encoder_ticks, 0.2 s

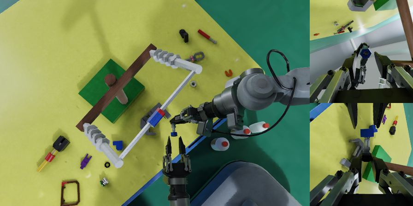R joints -2 36 -46 108 -9 -2 -42, 485 -18 159, 35 61 -71, 57 47 68, 20. L joints 59 -38 19 -119 161 -2 14, 439 23 169, 76 -64 -15, 65 70 29, 35. Camera 463 91 957, 14 -13 -98, -67 -74 0
2021,2456,1528,3279,1950,2024,1575,20,2719,1619,2269,697,3879,2028,2204,35

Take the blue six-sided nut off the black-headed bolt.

2021,2456,1528,3279,1950,2024,1575,0,2669,1630,2323,705,3860,2033,2229,34
